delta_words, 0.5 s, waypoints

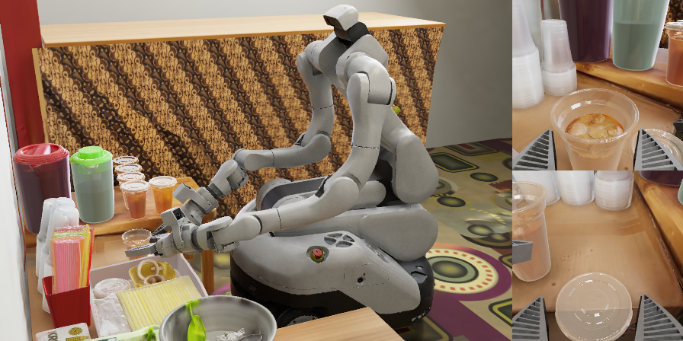R -320 883 1723, -73 62 -30, -38 0 93, 101. L -349 830 1604, -78 37 50, 54 -1 84, 91. Base. Camera 908, 0 34 94, 100 0 0

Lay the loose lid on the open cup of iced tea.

R left 1 down 6 near 1 tipaway 0 open 2 L left 11 down 4 away 6 open 1 B500500500
